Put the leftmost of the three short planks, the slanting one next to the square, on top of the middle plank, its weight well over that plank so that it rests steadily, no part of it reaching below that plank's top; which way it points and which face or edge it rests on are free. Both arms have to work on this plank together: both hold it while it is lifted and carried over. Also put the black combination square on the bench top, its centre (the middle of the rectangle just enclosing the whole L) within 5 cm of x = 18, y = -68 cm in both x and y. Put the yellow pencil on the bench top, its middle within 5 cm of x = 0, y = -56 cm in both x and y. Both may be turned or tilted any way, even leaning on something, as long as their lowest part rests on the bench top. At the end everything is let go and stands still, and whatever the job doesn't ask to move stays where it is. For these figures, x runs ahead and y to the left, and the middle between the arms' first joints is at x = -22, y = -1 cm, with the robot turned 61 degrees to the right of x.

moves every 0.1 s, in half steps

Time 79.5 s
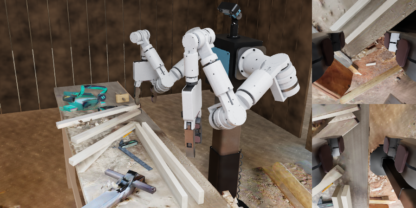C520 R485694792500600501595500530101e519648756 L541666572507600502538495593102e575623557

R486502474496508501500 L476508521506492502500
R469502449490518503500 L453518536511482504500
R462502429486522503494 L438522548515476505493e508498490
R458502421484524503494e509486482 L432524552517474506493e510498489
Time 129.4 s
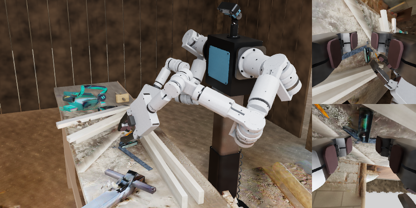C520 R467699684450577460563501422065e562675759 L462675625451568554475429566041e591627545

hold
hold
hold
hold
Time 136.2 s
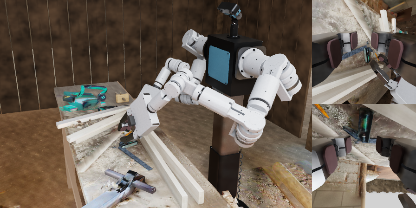C520 R467699684450577461563501422067e562675759 L462675625451568554475429566041e591627545

hold
hold
hold
hold
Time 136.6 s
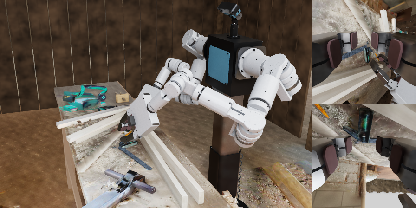C520 R467699684450577461563501422065e562675759 L462675625451568554475429566041e591627545

hold
hold
hold
hold
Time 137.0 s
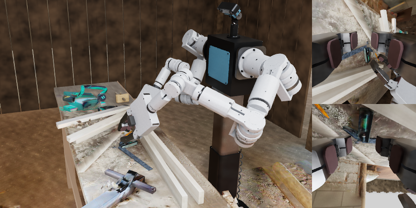C520 R467699684450577461563501422065e563675759 L462675625451568554475429566041e591627545

hold
hold
hold
hold
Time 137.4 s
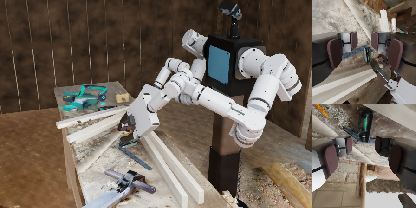C520 R467699684450577461563501422065e563675759 L462675625451568554475429566041e591627545

hold
hold
hold
hold
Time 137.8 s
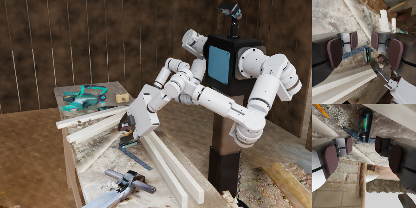C520 R467699684450577461563501422066e563675759 L462675625451568554475429566041e591627545

hold
hold
hold
hold
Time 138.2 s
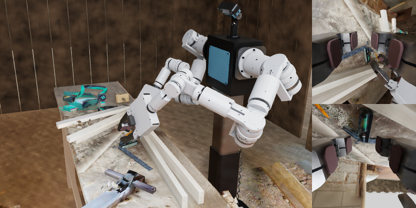C520 R467699684450577461563501422067e563675759 L462675625451568554475429566041e591627545

hold
hold
hold
hold
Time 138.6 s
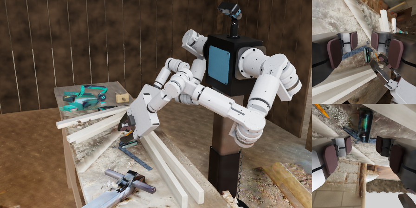C520 R467699684450577461563501422067e563675759 L462675625451568554475429566041e591627545

hold
hold
hold
hold
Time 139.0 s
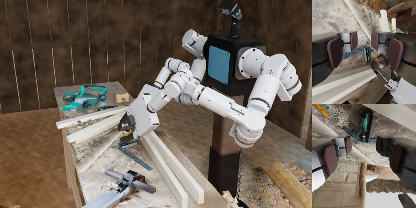C520 R467699684450577461563501422067e563675759 L462675625451568554475429566041e591627545

hold
hold
hold
hold
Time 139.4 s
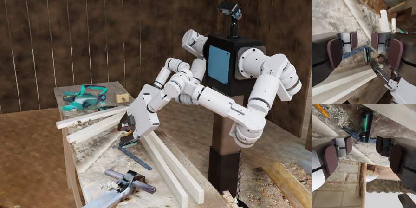C520 R467699684450577461563501422065e563675759 L462675625451568554475429566041e591627545

hold
hold
hold
hold
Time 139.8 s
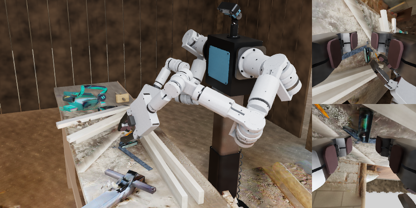C520 R467699684450577461563501422065e563675759 L462675625451568554475429566041e591627545

hold
hold
hold
hold
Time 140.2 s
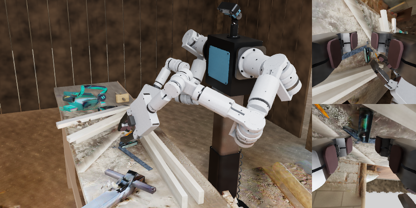C520 R467699684450577461563501422065e563675759 L462675625451568554475429566041e591627545

hold
hold
hold
hold
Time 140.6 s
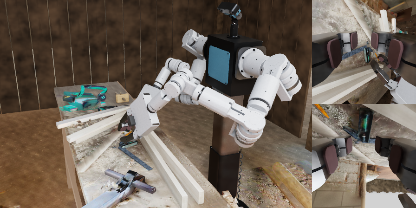C520 R467699684450577461563501422066e563675759 L462675625451568554475429566041e591627545

hold
hold
hold
hold
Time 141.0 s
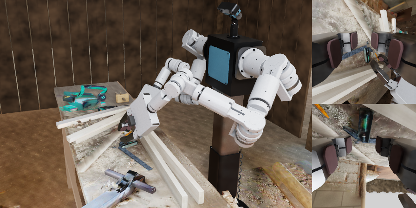C520 R467699684450577461563501422067e563675759 L462675625451568554475429566041e591627545

hold
hold
hold
hold
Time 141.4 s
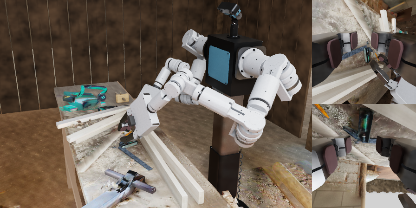C520 R467699684450577461563501422067e563675759 L462675625451568554475429566041e591627545

hold
hold
hold
hold
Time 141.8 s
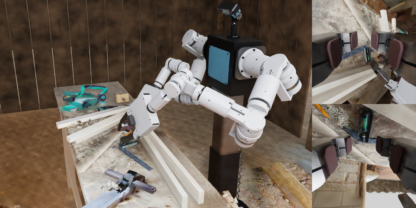C520 R467699684450577461563501422065e563675759 L462675625451568554475429566041e591627545

hold
hold
hold
hold
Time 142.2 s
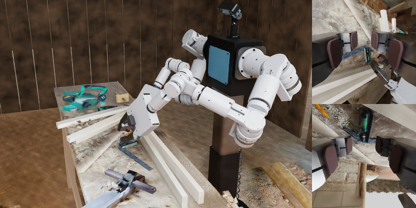C520 R467699684450577461563501422065e563675759 L462675625451568554475429566041e591627545

hold
hold
hold
hold
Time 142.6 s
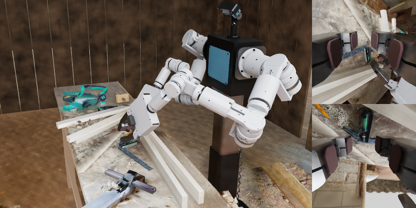C520 R467699684450577461563501422065e563675759 L462675625451568554475429566041e591627545

hold
hold
hold
hold
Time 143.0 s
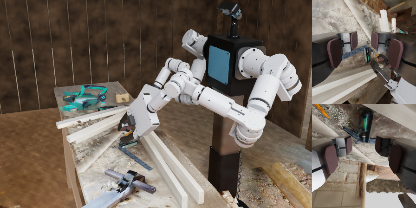C520 R467699684450577461563501422066e563675759 L462675625451568554475429566041e591627545

hold
hold
hold
hold
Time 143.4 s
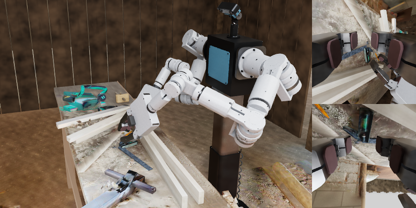C520 R467699684450577461563501422067e563675759 L462675625451568554475429566041e591627545

hold
hold
hold
hold
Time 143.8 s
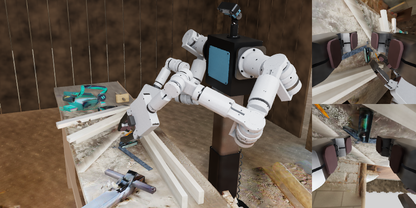C520 R467699684450577461563501422067e563675759 L462675625451568554475429566041e591627545

hold
hold
hold
hold
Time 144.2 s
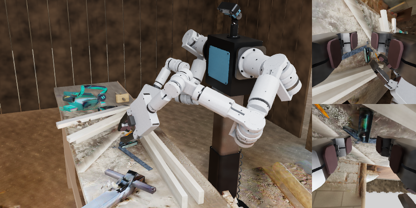C520 R467699684450577461563501422066e563675759 L462675625451568554475429566041e591627545

hold
hold
hold
hold
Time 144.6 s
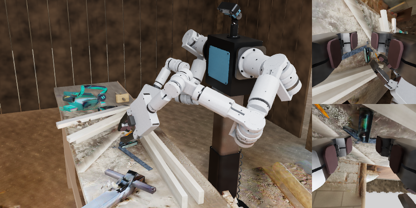C520 R467699684450577461563501422065e563675759 L462675625451568554475429566041e591627545

hold
hold
hold
hold
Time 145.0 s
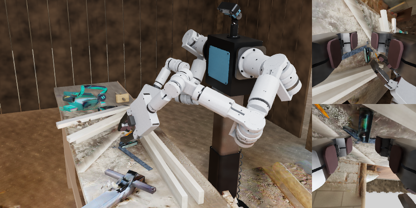C520 R467699684450577461563501422065e563675759 L462675625451568554475429566041e591627545

hold
hold
hold
hold
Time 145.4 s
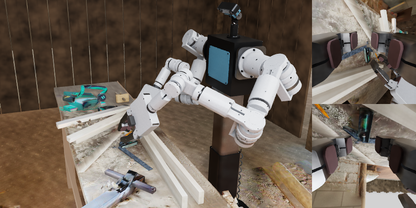C520 R467699684450577461563501422066e563675759 L462675625451568554475429566041e591627545

hold
hold
hold
hold
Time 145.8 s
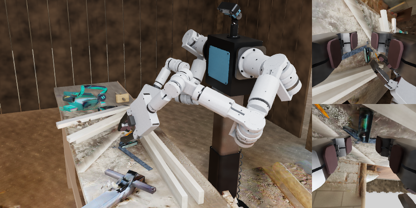C520 R467699684450577461563501422067e563675759 L462675625451568554475429566041e591627545

hold
hold
hold
hold
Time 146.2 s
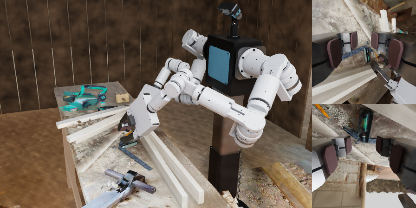C520 R467699684450577461563501422067e563675759 L462675625451568554475429566041e591627545

hold
hold
hold
hold
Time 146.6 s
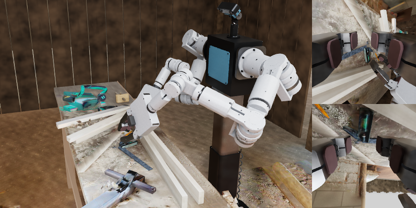C520 R467699684450577461563501422067e563675759 L462675625451568554475429566041e591627545

hold
hold
hold
hold
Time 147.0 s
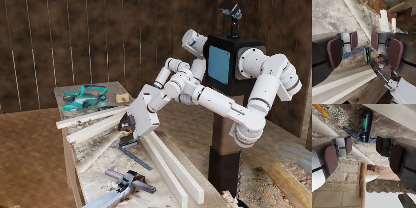C520 R467699684450577461563501422065e563675759 L462675625451568554475429566041e591627545

hold
hold
hold
hold
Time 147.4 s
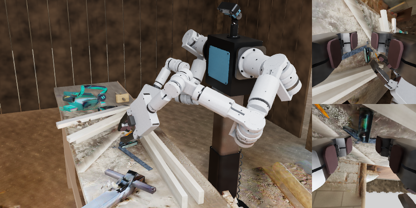C520 R467699684450577461563501422065e563675759 L462675625451568554475429566041e591627545

hold
hold
hold
hold
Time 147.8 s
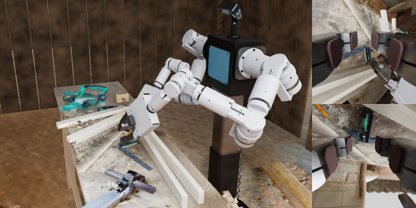C520 R467699684450577461563501422065e563675759 L462675625451568554475429566041e591627545

hold
hold
hold
hold
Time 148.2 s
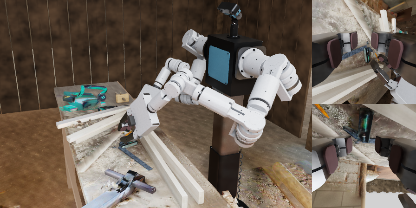C520 R467699684450577461563501422066e563675759 L462675625451568554475429566041e591627545

hold
hold
hold
hold
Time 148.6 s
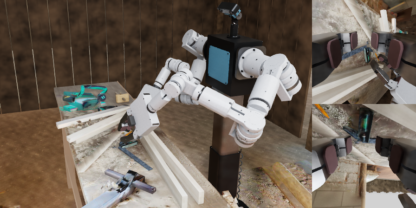C520 R467699684450577461563501422067e563675759 L462675625451568554475429566041e591627545

hold
hold
hold
hold
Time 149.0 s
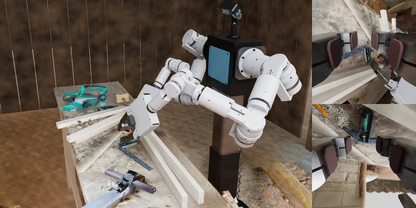C520 R467699684450577461563501422067e563675759 L462675625451568554475429566041e591627545

hold
hold
hold
hold
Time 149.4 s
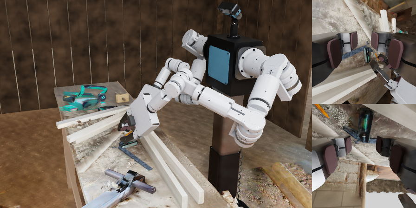C520 R467699684450577461563501422067e563675759 L462675625451568554475429566041e591627545

hold
hold
hold
hold
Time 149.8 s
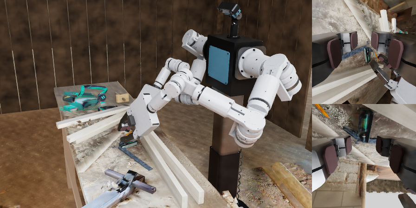C520 R467699684450577461563501422066e563675759 L462675625451568554475429566041e591627545

hold
hold
hold
hold
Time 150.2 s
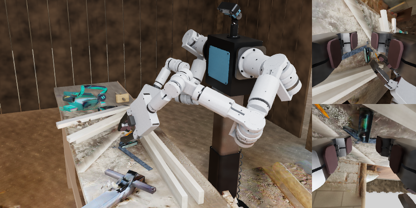C520 R467699684450577461563501422065e563675759 L462675625451568554475429566041e591627545

hold
hold
hold
hold
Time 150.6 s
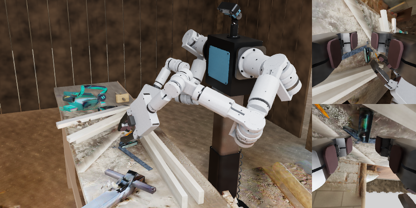C520 R467699684450577461563501422064e563675759 L462675625451568554475429566041e591627545

hold
hold
hold
hold
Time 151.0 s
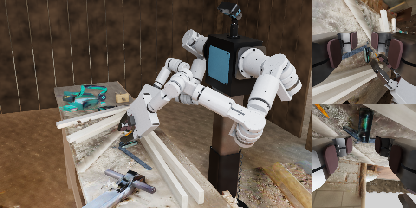C520 R467699684450577461563501422065e563675759 L462675625451568554475429566041e591627545

hold
hold
hold
hold
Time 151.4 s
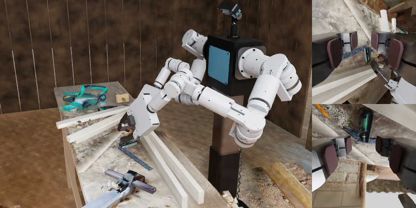C520 R467699684450577461563501422067e563675759 L462675625451568554475429566041e591627545

hold
hold
hold
hold
